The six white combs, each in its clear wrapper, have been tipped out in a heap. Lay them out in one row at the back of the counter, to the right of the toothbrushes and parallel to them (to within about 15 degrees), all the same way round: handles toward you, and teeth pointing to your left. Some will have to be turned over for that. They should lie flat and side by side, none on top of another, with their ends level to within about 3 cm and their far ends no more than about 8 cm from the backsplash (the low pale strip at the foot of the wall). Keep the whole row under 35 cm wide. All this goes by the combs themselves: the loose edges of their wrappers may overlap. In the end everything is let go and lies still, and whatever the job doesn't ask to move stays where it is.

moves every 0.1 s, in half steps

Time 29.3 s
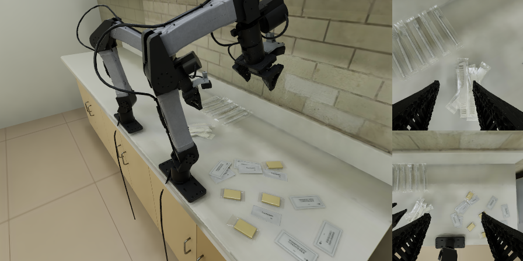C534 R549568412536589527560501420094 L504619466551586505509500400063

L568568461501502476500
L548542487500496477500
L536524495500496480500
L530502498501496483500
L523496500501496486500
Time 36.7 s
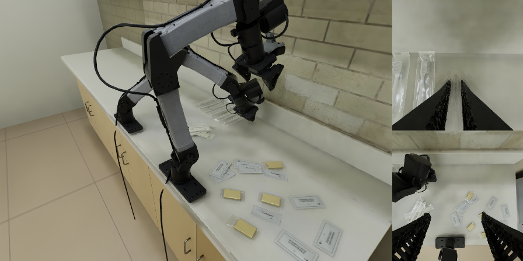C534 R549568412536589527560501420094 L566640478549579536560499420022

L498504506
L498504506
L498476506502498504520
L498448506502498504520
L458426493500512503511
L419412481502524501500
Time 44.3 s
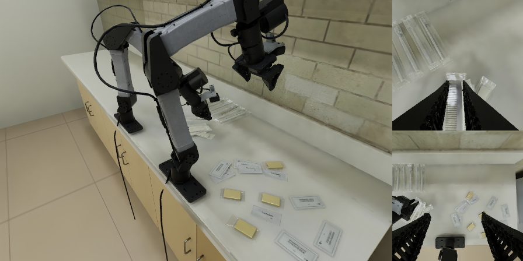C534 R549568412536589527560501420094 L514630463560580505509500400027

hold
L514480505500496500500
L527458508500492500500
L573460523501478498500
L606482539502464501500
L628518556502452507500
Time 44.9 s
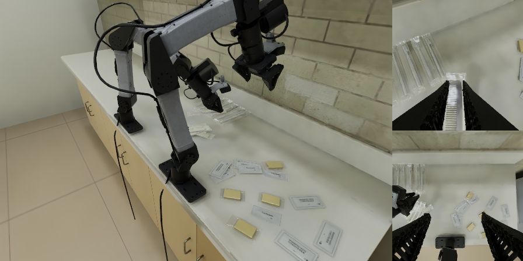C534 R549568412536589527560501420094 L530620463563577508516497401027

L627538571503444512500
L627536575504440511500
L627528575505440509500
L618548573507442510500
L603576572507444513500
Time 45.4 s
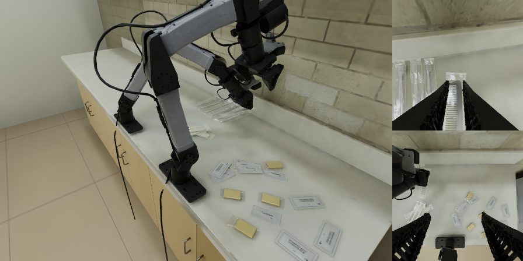C534 R549568412536589527560501420094 L563621472559577525546493411027

L552610560508456516500
L508632549508468519500
L476616537510480520500
L482588529510486513500
L485562526508488509500
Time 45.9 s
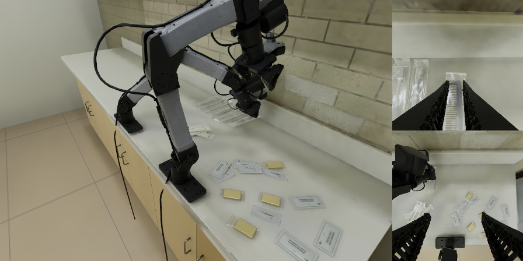C534 R549568412536589527560501420094 L568634476552580531557496418027

L486552525510490507500
L486550525510492507500
L486550525510492507500
L487550523510492507500
L487550523510492507500
L487550523510492507500
L487550523510492507500
L487550523510494507500
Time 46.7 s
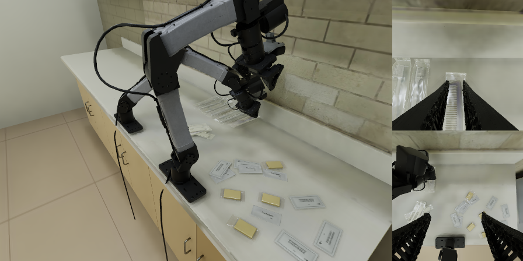C534 R549568412536589527560501420094 L568636477551580533558496419027

L487546520510494507500
L491534515506496505500
L496516512
L498510509
L497512510
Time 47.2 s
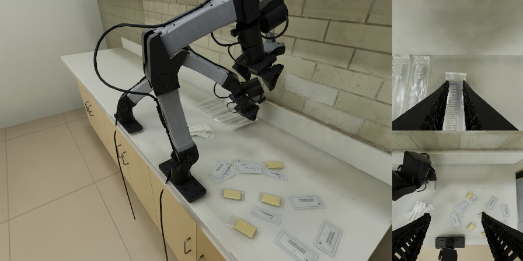C534 R549568412536589527560501420094 L567639478549580535559499420027

L497510510
L497512508
L497512508
L497512508
L497512508
L497512508
L497512508
L497512508
L498510506
L498508503
L499504502
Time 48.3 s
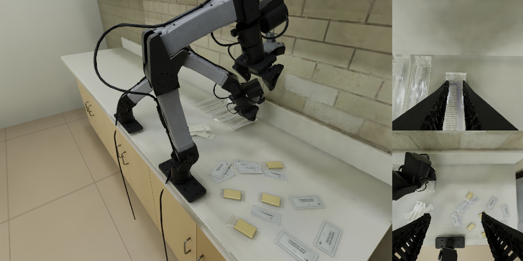C534 R549569412536589527560501420094 L567641479548580537560500420027

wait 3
L501510498
L502518497497502500500
L501518498
L501514498
L501508496497502500515
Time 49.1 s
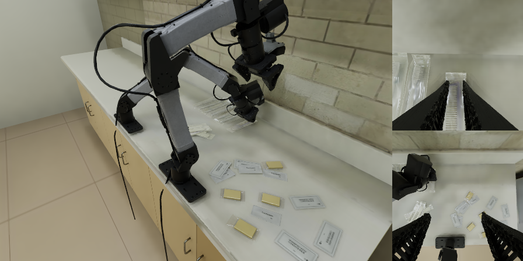C534 R549569412536589527560501420094 L567643479548580537561501420027

L501504496497502500515
L501504496497502500510
L501504496
L499478492
L497452490
L494404485
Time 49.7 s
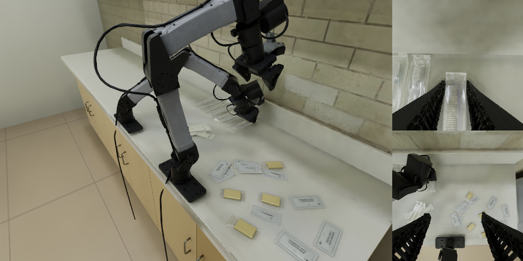C534 R549569412536589527560501420094 L567642480547580537561501420041

L492354481
L468330470496508505500
L438326462493514510500
L386368445489524524500
L358408428484534531500
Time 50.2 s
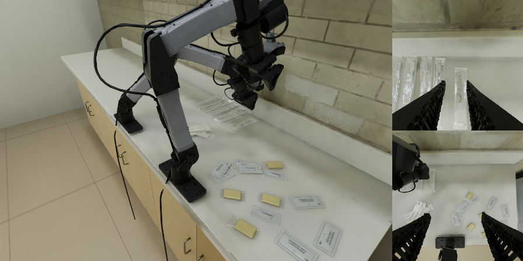C534 R549569412536589527560501420094 L559623478543583535559504419041

L332454416481542541505
L328482412477544546505
L332488413475544546507
L331484415473544545500
L328478415473544542506
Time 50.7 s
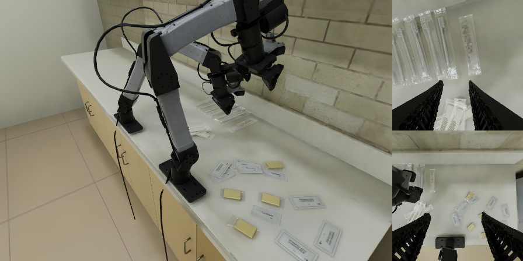C534 R549569412536589527560501420094 L529624468524595520540509409050

L325476416473542542500
L325486418471540544507
L327498420471538544505
L360520435475530536507
L395534449479524527505
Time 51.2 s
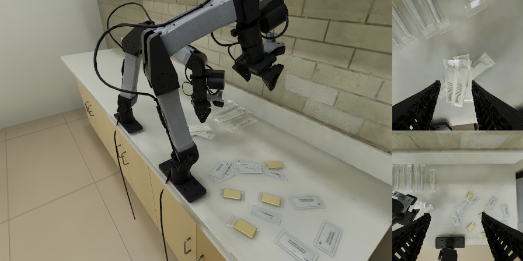C534 R549569412536589527560501420094 L502629458503600508521507402060

L438526462481516515500
L469512468484512505500
L489492469484510498500
L492484471487508497500
L488482473487508500500
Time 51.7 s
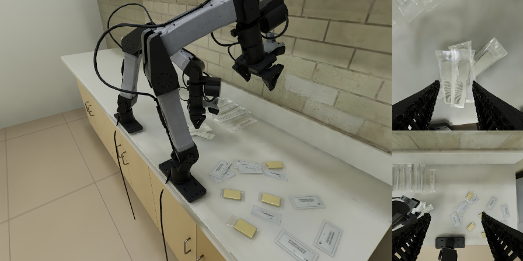C534 R549569412536589527560501420094 L498635457500600505518505402061

L485480473489508501500
L484480475489508501500
L484480475489508501500
L481480475489508501500
L481480475490508503500
L481480475489508504500
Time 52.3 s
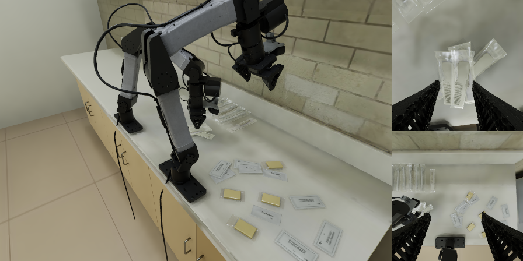C534 R549569412536589527560501420094 L499635457500600505518505402061

L481478475489508501500
L483478477489508501500
L481478475490508503500
L484478475490508503500
L484478475489508501500
L484478475489508501500
L484478475490508503500
L483478477490508503500
L483478477490508503500
L481478475490508503500
L483478477490508503500
L483478477489508504500
L483478477490508503500
L483478477490508503500
L483478477490508503500
L483478477490508503500
L478484466486508502494
L476490459482510501494
L477500462483508499492
L484508468484506498495
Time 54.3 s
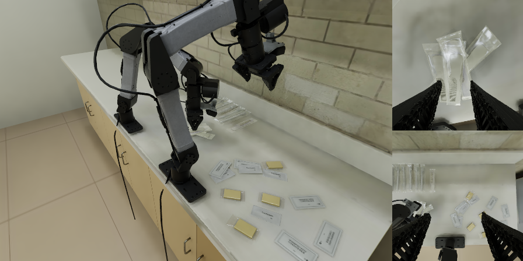C534 R549569412536589527560501420094 L495636453498600500515500401053

L494510475488504496500
L500510480489504494500
L504504485492502494500
L503498487494502495500
L503494487492502497500
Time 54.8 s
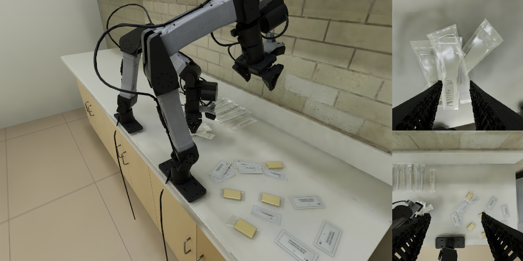C534 R549569412536589527560501420094 L495639451500600497514498401052

L499494489494502498500
L499494489494502498500
L497494490
L497494490
L497492490
L496492492
L497492490
L497492490
L497492490
L496492492
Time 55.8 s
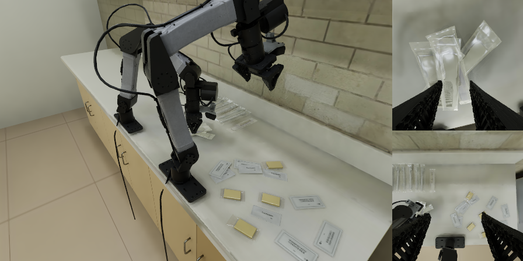C534 R549569412536589527560501420094 L495639451500600497514497401052

L496492492
L496492492
L498492493
L498492493
L498492493
L498492493
L498492493
L498492493
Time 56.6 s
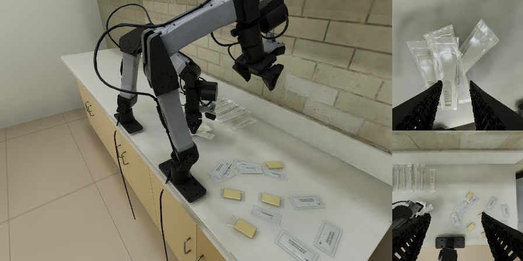C534 R549569412536589527560501420094 L495638450500600495514495401052

L498494496
hold
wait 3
L504502521510496503500
L510506543520492507500
L510518546521492506500
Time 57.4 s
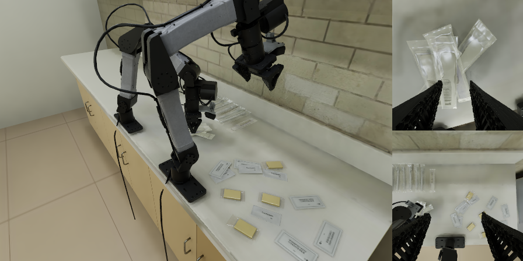C534 R549569412536589527560501420094 L495638450501600496513496401052

L509530545521492506500
L503540538518492506500
L504546534514492505500
L502540530512494504469
L502534527511494506469
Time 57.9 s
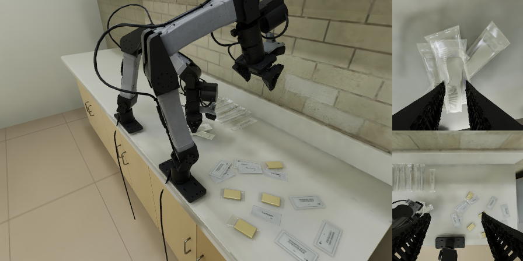C534 R549569412536589527560501420094 L496640453501600500514500401033

L500532523511494506484
L497532523510494507494
L497532523510494507494
L497532523510494507494
L497504518507494508504
L494476511505496506500
L494450505502496507500
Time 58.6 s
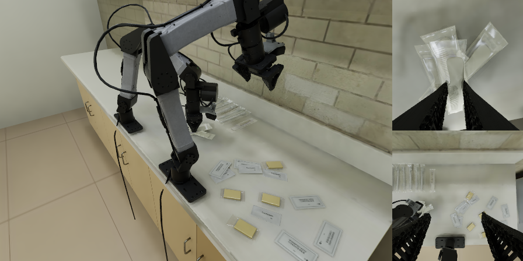C534 R549569412536589527560501420094 L496640453501600500514500401028

L494426501499496504500
L497432500
L494448501
L492466504
L495474504
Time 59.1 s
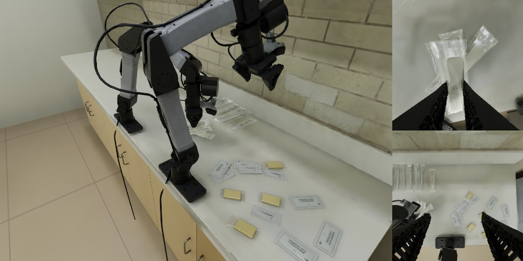C534 R549569412536589527560501420094 L496634453500600500514500401028

L498476503
L499476502
L502476501
L502476501
L502476501
L502476501
L502476501
L502478501
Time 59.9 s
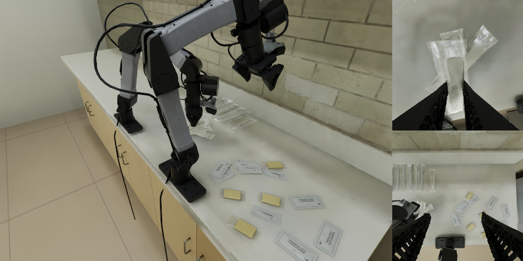C534 R549569412536589527560501420094 L495633453499600501514501401028

L500484500
L498490499
L498494499
L500494500
L503494500
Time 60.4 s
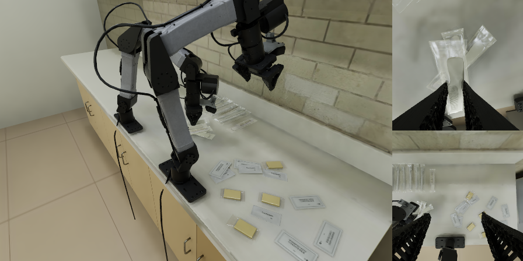C534 R549569412536589527560501420094 L495631453499600501515501401028

L503494500
L503494500
L503496500
L503496500
L503496500
L503496500
L503496500
L503496500
R501510516511506509500 L507468500495504496500
R501520531524514518500 L512442504489506494500
R500538558542524535494 L535426514470526480500
R502552580555532547494 L550424526453544469500
R504556596562538560493 L561434529447562454500
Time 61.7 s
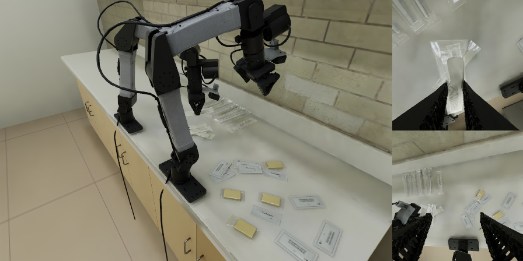C534 R549575419525589538549522415088 L501620458509599486509485402028

R506552603566540566500 L571440519444572442500
R507548609565542570494 L579442505452580425500
R504546609563542576500 L588438500457584411500
R501544610559540581495 L593434501467582399500
R500542611557538587500 L592432502472578392500
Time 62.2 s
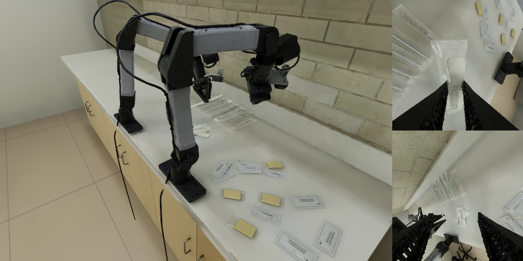C534 R550586433504580559512559420081 L511610464530584455469464412028

R497540612552534590495 L590434504481574387500
R497538609549530593500 L585438505488570385500
R495536608542526596500 L581446507498566385500
R491534607540524599500 L577458509502564386500
R484528606533518598500 L574468512508558388500
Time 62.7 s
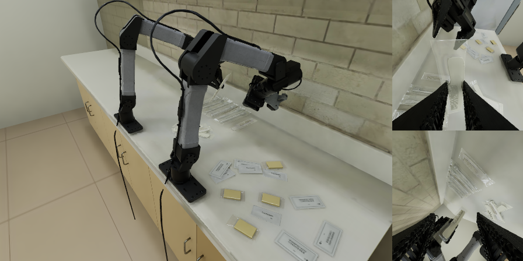C534 R552598452480560578460568438076 L525596469554553435426494433028

R479524605530514599500 L572468515511554387500
R470508595524510577500 L561468512513544399500
R461494581519506557500 L550472511513538411500
R467484553513504535500 L535482504510526437500
R484478531511502521500 L522494501507518458500
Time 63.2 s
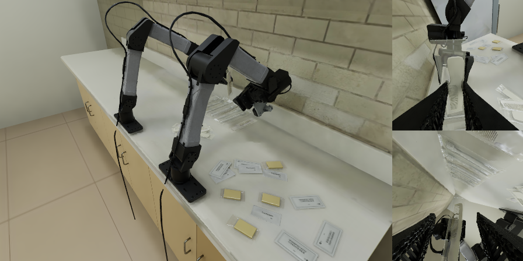C534 R546603469466540585430550449076 L535590472559527424421538452028

R493480512510500513500 L516500499504512472500
R492484504507498510500 L513508500502510481500
R489486501507498510500 L512512501501508486500
R488488499505498509500 L512516501501508488500
R488490499505496509500 L512516501500506490500
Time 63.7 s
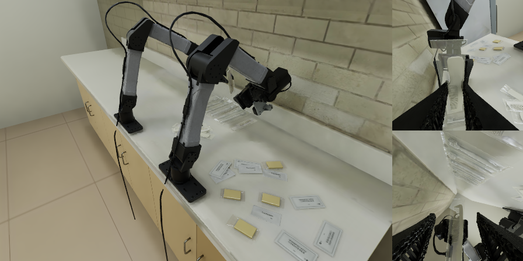C534 R547602471467538586429550450076 L536588471559525423422544455028

R488490499505496509500 L510518503500506490500
R486490499505496506500 L510518503500506493500
R486492499504496508500 L510518503500506493500
R488492499505496506500 L510518503500506493500
R488492499505496506500 L510520503499506494500
R488492499505496506500 L510520503499506494500
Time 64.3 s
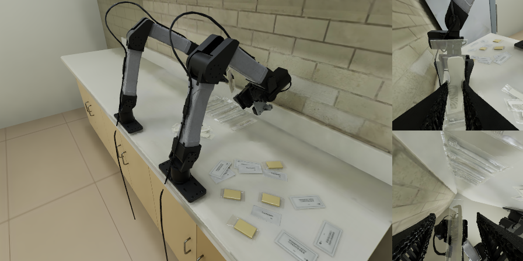C534 R547602471467538586429550450076 L536587471559524423423545455028

R488492499505496506500 L509522502499506494500
R488492499504496508500 L509522502498506496500
R488492499504496508500 L509524502498504496500
R488492499504498508500 L509524502498504496500
R490494497504498508500 L509524502498504496500
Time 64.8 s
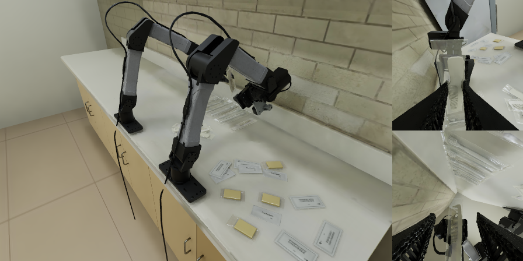C534 R547602471466537586429550450076 L536587471559524423423546456028

R490494497504498505500 L509524502498504496500
R491494498504498505500 L509524502498504496500
R491494498504498505500 L509524502498504496500
R491494498504498505500 L509524502498504496500
R491494498504498505500 L507522500
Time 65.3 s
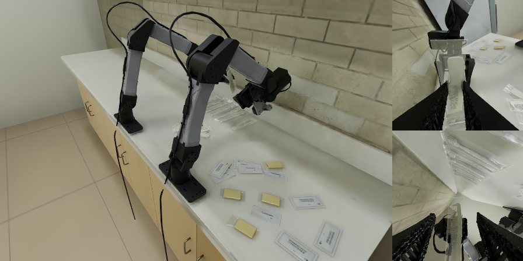C534 R547602471466537586428549451076 L537588472559523422423546456028

R488494499504496505500 L504518501
R490494497504496505500 L500510500
R490494497504498505500 L498506499
R490494497504498505500 L497508500
R488494499504498505500 L497508500
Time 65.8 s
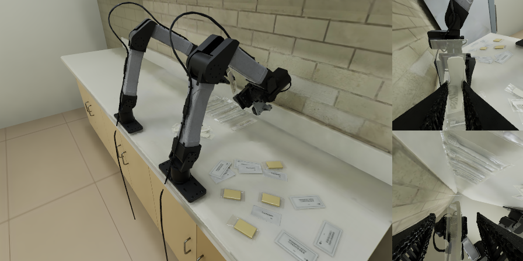C534 R547602471466537586428549451076 L537589472558523422423547456028

R491494498504498505500 L497508500
R491492498 L497508500
R491492498 L497510500
R476486514502496504500 L498510499
R462480529500494503500 L498510499
R456478537500494503500 L498510499
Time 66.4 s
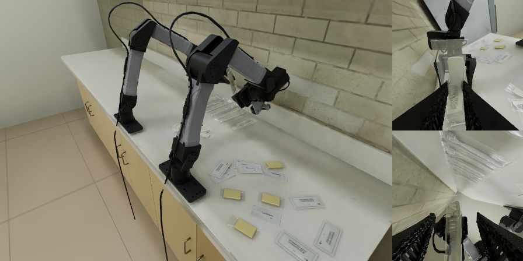C534 R545602472465536586428548450076 L537589472558522422424548457028

R455476539 L498510499
R468478528 L498510499
R479480521 L498510499
R490484513 L498510499
R497488508 L498510499
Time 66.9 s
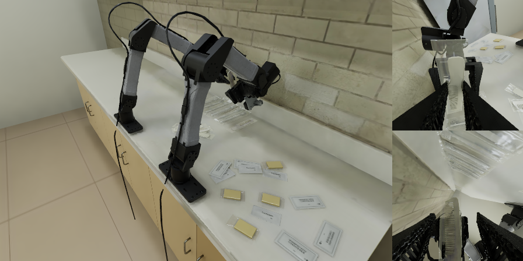C534 R539600478461536585429547448076 L537589472558522422423547457028

R499490502 L498510499
R498490499 L498506499
R497490498
R497490498
R496490499
R497490498
R497490498
R496490499
R496490499
R496490499
R496490499
